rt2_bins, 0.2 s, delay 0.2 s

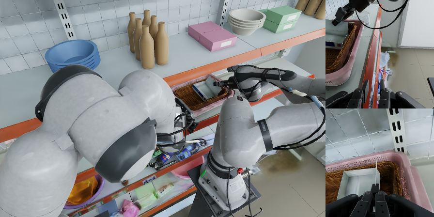R 453 -629 99, 79 24 -56, 8 -95 -30, 3. L 241 -331 109, 5 -82 -57, -100 -5 0, 25. Camera -223 75 839, 62 -31 -72, -44 -90 0

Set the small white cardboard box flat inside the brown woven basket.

0 128 128 124 128 132 127 255 128 128 128 128 128 128 186
